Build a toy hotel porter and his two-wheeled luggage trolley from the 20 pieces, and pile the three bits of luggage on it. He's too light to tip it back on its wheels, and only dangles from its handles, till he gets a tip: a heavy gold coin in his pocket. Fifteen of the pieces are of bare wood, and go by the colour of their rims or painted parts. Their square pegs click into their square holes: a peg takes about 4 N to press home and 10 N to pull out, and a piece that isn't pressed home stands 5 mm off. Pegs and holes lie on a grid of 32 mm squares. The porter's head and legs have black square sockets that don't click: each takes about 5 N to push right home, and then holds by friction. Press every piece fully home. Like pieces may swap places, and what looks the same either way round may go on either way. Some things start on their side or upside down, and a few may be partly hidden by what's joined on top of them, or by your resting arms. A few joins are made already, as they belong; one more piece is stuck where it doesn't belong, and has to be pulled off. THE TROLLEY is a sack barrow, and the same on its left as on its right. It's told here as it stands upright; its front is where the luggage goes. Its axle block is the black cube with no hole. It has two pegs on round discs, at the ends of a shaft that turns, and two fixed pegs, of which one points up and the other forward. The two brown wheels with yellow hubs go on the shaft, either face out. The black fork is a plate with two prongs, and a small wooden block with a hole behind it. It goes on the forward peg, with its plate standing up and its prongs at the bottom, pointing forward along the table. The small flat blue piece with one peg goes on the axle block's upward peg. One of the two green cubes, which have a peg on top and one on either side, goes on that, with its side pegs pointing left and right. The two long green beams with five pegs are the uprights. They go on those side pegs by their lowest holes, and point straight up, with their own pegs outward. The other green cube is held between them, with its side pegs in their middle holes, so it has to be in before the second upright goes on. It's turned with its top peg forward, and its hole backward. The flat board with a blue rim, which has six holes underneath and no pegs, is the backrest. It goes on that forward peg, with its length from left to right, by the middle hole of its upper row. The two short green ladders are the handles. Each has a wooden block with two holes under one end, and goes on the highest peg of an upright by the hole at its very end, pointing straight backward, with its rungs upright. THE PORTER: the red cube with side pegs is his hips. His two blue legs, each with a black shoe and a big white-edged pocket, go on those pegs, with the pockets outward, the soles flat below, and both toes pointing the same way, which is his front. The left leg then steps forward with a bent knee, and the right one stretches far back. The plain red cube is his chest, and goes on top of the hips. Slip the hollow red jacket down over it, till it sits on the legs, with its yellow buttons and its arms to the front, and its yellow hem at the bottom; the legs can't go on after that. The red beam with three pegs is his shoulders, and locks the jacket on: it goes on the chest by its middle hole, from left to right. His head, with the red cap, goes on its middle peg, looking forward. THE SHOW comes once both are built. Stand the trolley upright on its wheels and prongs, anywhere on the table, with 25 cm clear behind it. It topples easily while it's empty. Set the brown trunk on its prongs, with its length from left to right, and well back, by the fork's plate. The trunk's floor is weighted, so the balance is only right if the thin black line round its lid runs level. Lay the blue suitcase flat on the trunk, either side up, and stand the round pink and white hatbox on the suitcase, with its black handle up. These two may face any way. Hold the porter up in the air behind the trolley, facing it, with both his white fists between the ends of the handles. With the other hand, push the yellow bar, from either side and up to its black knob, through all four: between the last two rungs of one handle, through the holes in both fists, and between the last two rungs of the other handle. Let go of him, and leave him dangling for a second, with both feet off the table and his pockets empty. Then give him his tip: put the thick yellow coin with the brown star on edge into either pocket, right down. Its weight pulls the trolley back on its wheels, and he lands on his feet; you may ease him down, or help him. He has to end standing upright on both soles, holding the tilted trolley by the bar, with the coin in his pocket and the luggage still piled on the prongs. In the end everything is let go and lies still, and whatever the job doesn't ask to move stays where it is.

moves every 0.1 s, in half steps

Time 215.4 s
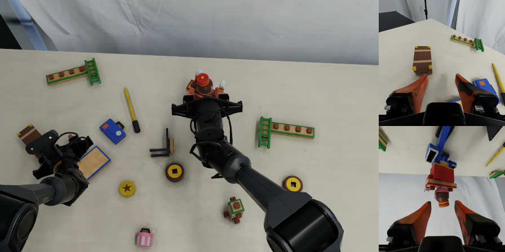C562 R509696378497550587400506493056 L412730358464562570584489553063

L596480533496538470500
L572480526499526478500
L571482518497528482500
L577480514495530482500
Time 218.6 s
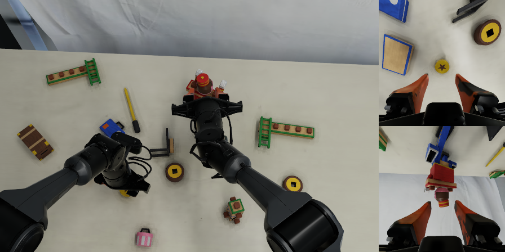C562 R509696378497550587400506493056 L456733328498600498592501461063

L502504502
hold
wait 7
L502512504
L504524506
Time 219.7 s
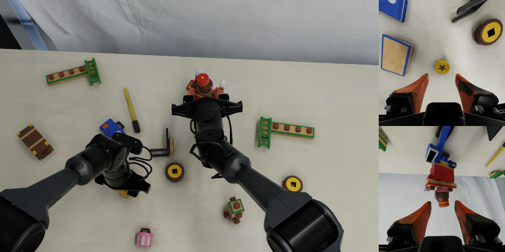C562 R509696378497550587400506493056 L457734328498600498592502461063

L504532506
L502532504502502500500
L502528502
L502522502
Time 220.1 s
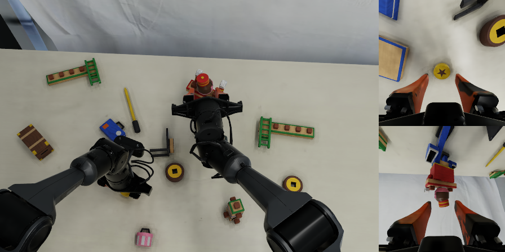C562 R509696378497550587400506493056 L457739329497600499592502460063

L500514502
L500512502
L500514502
L500516502
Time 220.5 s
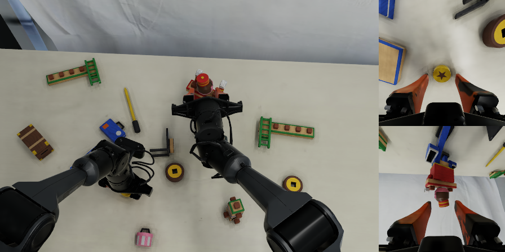C562 R509696378497550587400506493056 L457741329497600499592502460063

L500512500
L500508500
L500506500
L500504500
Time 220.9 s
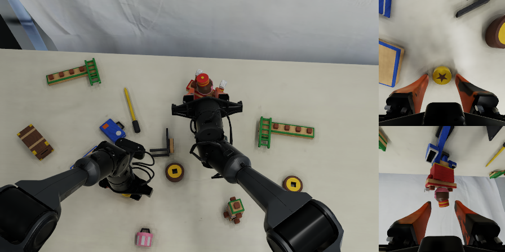C562 R509696378497550587400506493056 L457743329497600499592502460063

hold
hold
hold
L500500498500500500460
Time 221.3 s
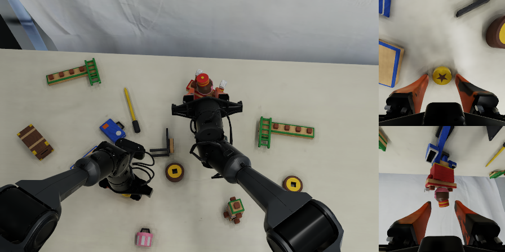C562 R509696378497550587400506493056 L457743329497600499592502461056

L500500500500500500460
L500500500500500500460
L500500500500500500460
L500500500500500500460
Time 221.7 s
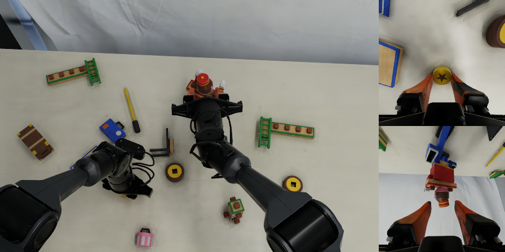C562 R509696378497550587400506493056 L457743329497600499592502460042

L500500500500500500460
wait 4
L500484500
L498466500
L472454498500492500490
L448442497500484500490
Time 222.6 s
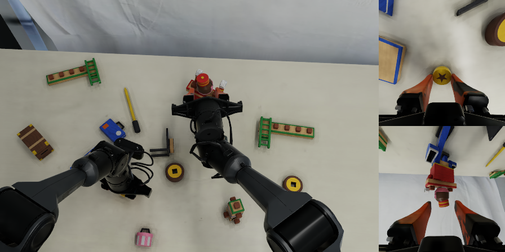C562 R509696378497550587400506493056 L455740329497600499592502462042

L448450499502484500490
L435466491500480500490
L425476484500478500490
L415480481500474500490
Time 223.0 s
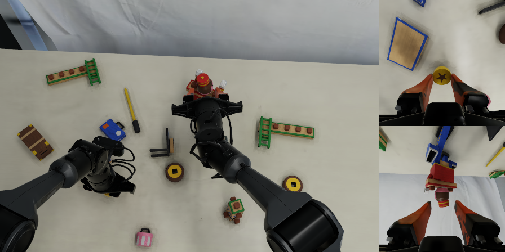C562 R509696378497550587400506493056 L444736327497600498596502472042

L415482477500472500490
L418484472502472500490
L420484470502472500490
L422486466504472498490
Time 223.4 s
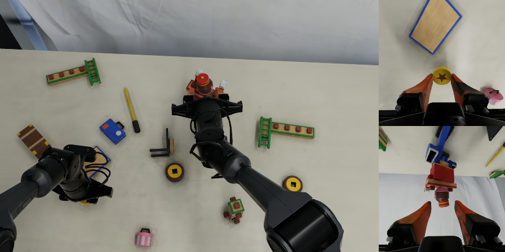C562 R509696378497550587400506493056 L431735321497600496599502488042

L424488462504472498490
L432490464504474500490
L455492476504482500490
L465498480506484500490
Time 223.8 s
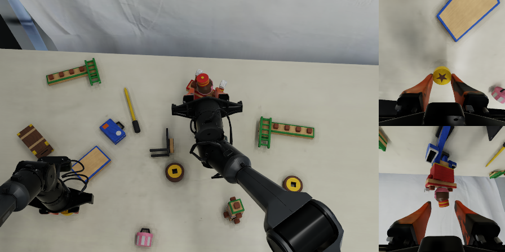C562 R509696378497550587400506493056 L421735314498600495600502502042

L469502482506484500490
L469504482506484500490
L473504483504486500490
L479500491504490500490
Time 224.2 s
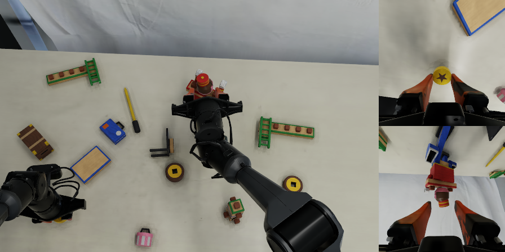C562 R509696378497550587400506493056 L416737310498600495600502509042

L488502499506494500490
L492506504506498500490
L496510506
L496510506
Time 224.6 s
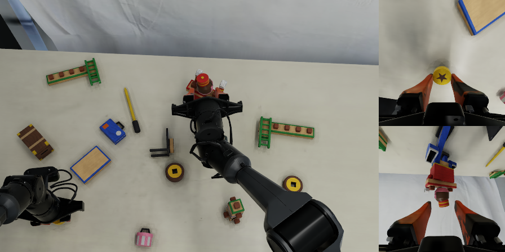C562 R509696378497550587400506493056 L415738309498600497599502511042

L496514502
L496512500
L496508502
L498502504
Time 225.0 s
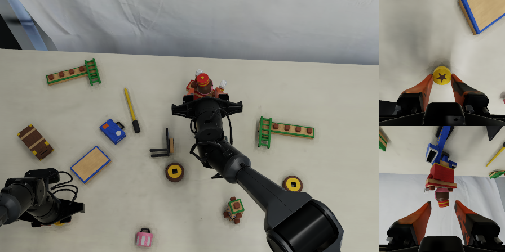C562 R509696378497550587400506493056 L415740309498600497599502510042

L498500504
hold
hold
hold
hold
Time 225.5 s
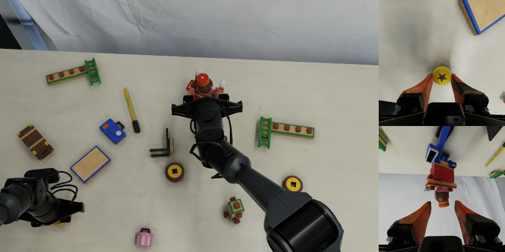C562 R509696378497550587400506493056 L415740309498600497599502511042

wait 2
L500504504
L502510506
L502514508502498500490
L502510508
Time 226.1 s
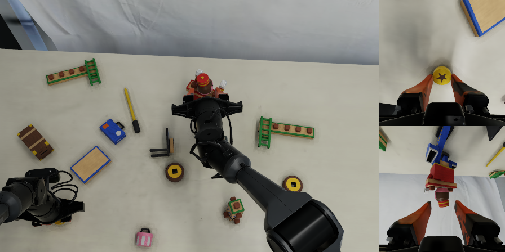C562 R509696378497550587400506493056 L415742310498600498599502511042

L502510504
L502510500
L502508498
L502508496
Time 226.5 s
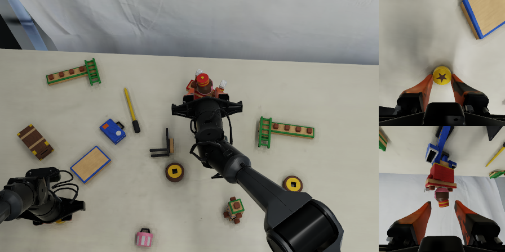C562 R509696378497550587400506493056 L414743311498600499599502511042

L502506494
L502504494
L502502494500498500516
L502502496500498500516
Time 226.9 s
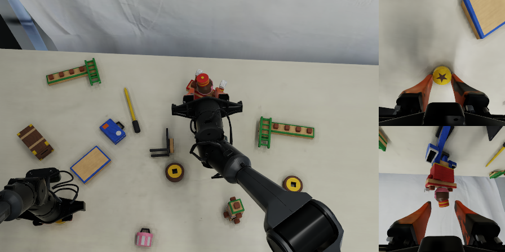C562 R509696378497550587400506493056 L414743311498600499599502511049

L502502496500498500514
L502500496
L502500496
L502500496
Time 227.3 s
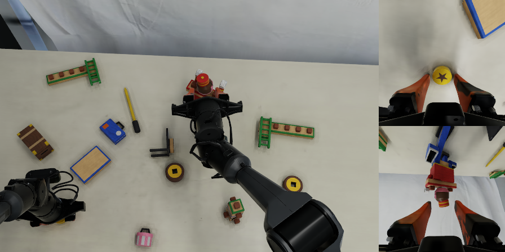C562 R509696378497550587400506493056 L414744311498600498599502512057

hold
hold
hold
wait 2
L502480504
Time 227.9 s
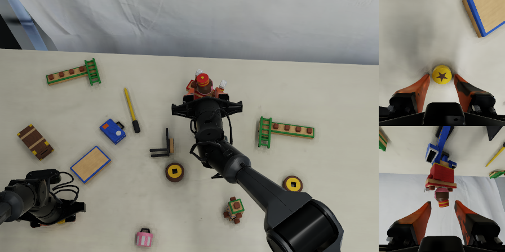C562 R509696378497550587400506493056 L415743311498600499599502512057

L504464504
L527454519502504498500
L546450530502506496500
L550456533502506496500
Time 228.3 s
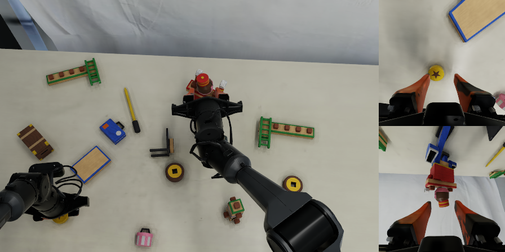C562 R509696378497550587400506493056 L419737314499600501600501509057

L562462529502506496500
L571466522500508494500
L579468520498508494500
L557476513498504496500
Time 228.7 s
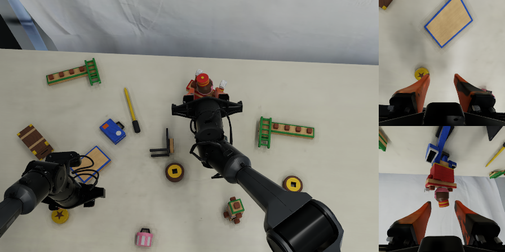C562 R509696378497550587400506493056 L430731318502600503600498504057

L558482503494504496500
L566486494490506497500
L582484492488508497500
L560490493490506499500
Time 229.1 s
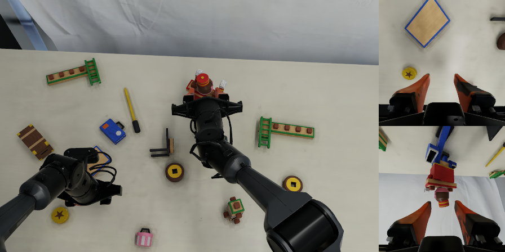C562 R509696378497550587400506493056 L442729318504600501600496500057

L559492485488504501500
L565492476488506501500
L578490470486508501500
L555494479488506501500
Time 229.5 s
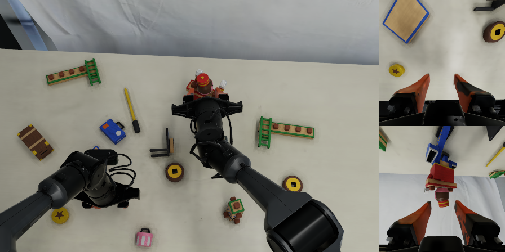C562 R509696378497550587400506493056 L453727315504600496600496495057

L553498471486506503500
L558500461484506505500
L568500452482508505500
L550500463486506505500
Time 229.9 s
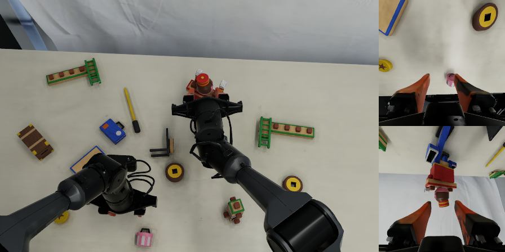C562 R509696378497550587400506493056 L462727310503599490600497491057

L538504464486504507500
L530506464486504507500
L530508464486504509500
L526508467486504507500
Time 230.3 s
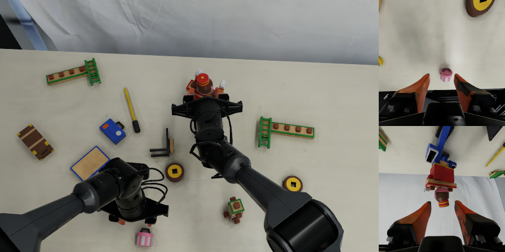C562 R509696378497550587400506493056 L468727305499599485599499489057

L521506473488504507500
L511504481492502504500
L507508488494500504500
L505512490494500504500
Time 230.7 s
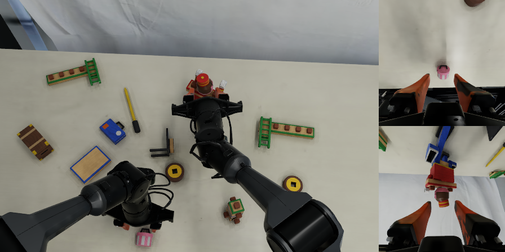C562 R509696378497550587400506493056 L470728302498598482599500487057

L505516490494500504500
L505516490494502504500
L505518490
L504516492
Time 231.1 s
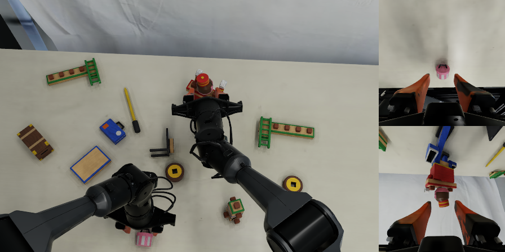C562 R509696378497550587400506493056 L470730300496598480599501486057

L504512496
L500510498
L500508498
L500508498
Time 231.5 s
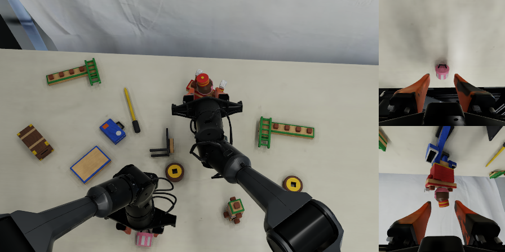C562 R509696378497550587400506493056 L471730300496598480599502486057

L500508498
L500506498
hold
hold
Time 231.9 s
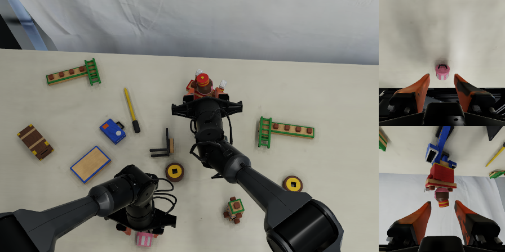C562 R509696378497550587400506493056 L471731299495598479599502486057

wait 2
L502512500
L502524500502500498500
L502532498
L502532498
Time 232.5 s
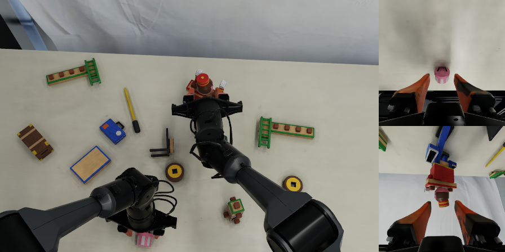C562 R509696378497550587400506493056 L471735299496598480599502487057

L502526498
L500522498
L500514498
L500512496
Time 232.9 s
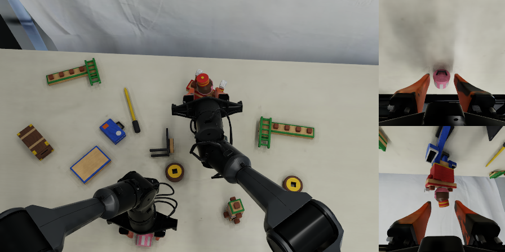C562 R509696378497550587400506493056 L471738299496598480599502488057

L500514496
L498516496
L498512496
L498510498
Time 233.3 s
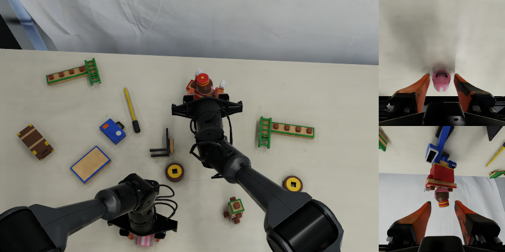C562 R509696378497550587400506493056 L471740299496598480599502488057

L498506498
L498504498
hold
hold
hold
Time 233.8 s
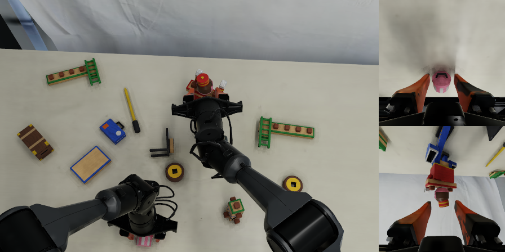C562 R509696378497550587400506493056 L471741298496598480599501488057

L500502498500502500460
L500500500500500500460
L500500500500500500460
L500500500500500500461
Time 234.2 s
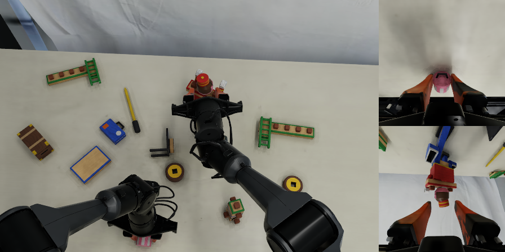C562 R509696378497550587400506493056 L471741298496598480599501487040

L500500500500500500461
L500500500500500500461
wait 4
R498502496497502510500
R498506492493504520500
R491510482488506535500
R487510475484508543500
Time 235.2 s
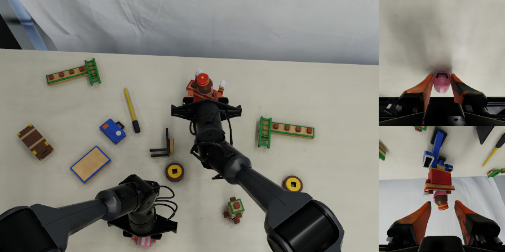C562 R508699376494553585400496496056 L471741298496598480599501487040

R487506473483510549500
R487504475483512551500
R487504477483512551500
R485504477483512551500
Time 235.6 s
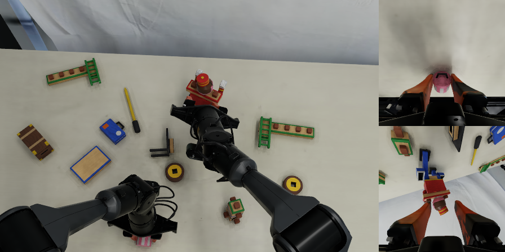C562 R506701372486559580404471504056 L471741298496598480599501487040

R485504477483514551500
R485502477483514553500
R487502477485516553500
R485500479485516553500
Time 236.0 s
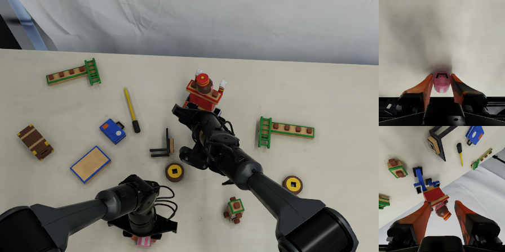C562 R504703367477562575416449517056 L471741298496598480599501487040

R485500481483516551500
R485498481483516549500
R487496483483518551500
R489496485485518551500
